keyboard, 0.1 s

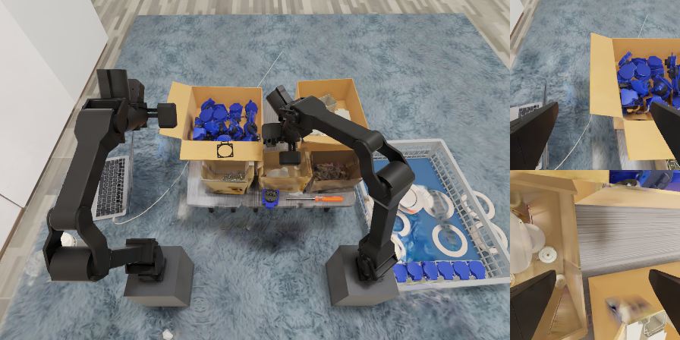R 98 705 574, -6 92 39, -1 -39 92, 86. L -292 545 547, 1 64 77, 100 1 -2, 86. Camera 822, 0 84 55, 100 0 0

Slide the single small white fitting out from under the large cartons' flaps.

R> f3
